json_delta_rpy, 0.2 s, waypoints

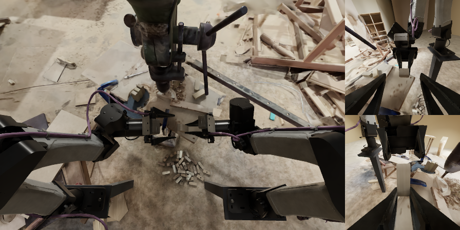R 237 -76 84, 3 96 -28, 99 0 13, 22. L 232 -13 133, 8 -99 -14, -99 -6 -16, 67. Camera 96 -15 612, 35 0 -94, 1 -100 1

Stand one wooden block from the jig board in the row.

{"right": {"position": {"x": 0.2, "y": -0.2, "z": 0.0}, "rotation": {"roll": -0.7, "pitch": -0.1, "yaw": -0.5}, "grip": 0.13}, "left": {"position": {"x": 1.8, "y": -14.9, "z": -16.1}, "rotation": {"roll": 0.4, "pitch": 1.5, "yaw": -1.5}, "grip": 0.63}}
